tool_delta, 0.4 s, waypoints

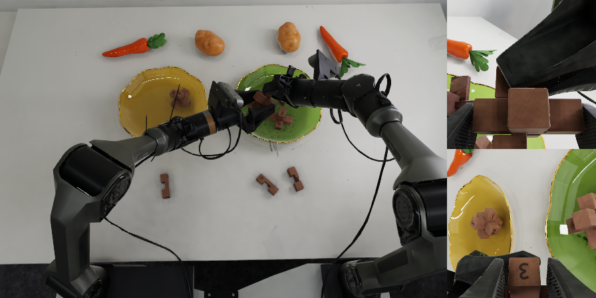R 115 680 416, -63 64 43, 71 71 -1, 26. L 93 694 393, 91 10 41, 41 -41 -81, 61. Camera 850, 0 93 37, 100 0 0

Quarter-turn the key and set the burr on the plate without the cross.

R502493500501501499482 L500500500500500500488
